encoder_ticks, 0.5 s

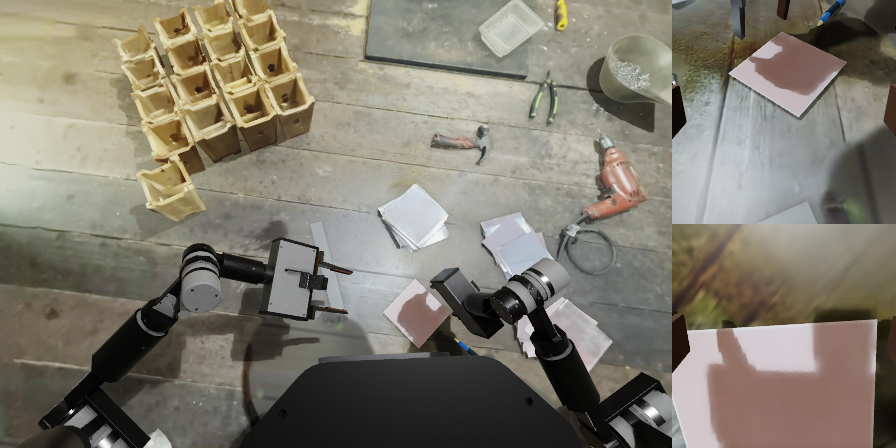R joints 107 -93 -120 -97 2 106 85, 303 -168 44, 14 1 -99, -80 -58 -12, 74. L joints -94 -78 136 -115 -57 68 51, 316 82 166, -15 -85 -51, -98 18 0, 74. Camera 222 126 945, 29 -4 -96, -4 -100 3
3260,985,682,940,2067,3255,3016,74,980,1162,3595,739,1398,2827,2633,74

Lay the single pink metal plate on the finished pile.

3280,999,621,976,2139,3254,3088,74,980,1162,3595,739,1398,2827,2633,74
